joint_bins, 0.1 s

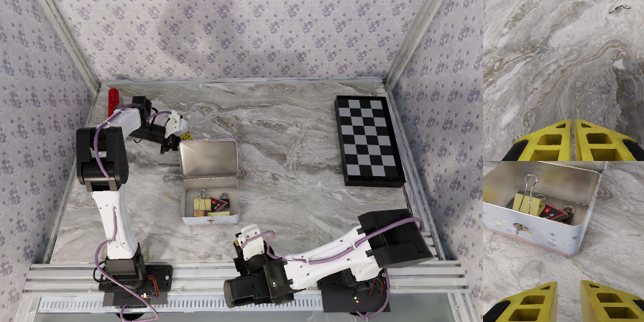R joints 102 88 45 -30 58 70, 81 -2 94, 80 32 -51, 38 -93 1, 14. L joints 0 124 88 -52 59 88, 410 173 77, 4 -86 -51, -100 -4 0, 0. Camera -175 0 952, 51 1 -86, 0 -100 -1

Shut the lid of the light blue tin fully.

128 128 128 128 128 128 35 127 128 127 130 128 125 1
